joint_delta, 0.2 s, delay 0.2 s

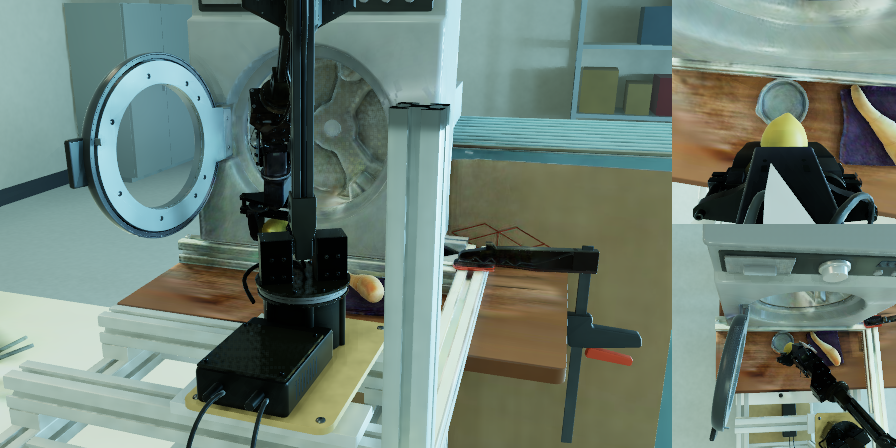R joints 30 -7 48 -1 32 24, 217 131 98, 26 14 -96, 13 -99 -10, 37. Camera -623 -256 392, 90 32 -29, 33 -94 0

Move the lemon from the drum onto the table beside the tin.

R533556552508425465463
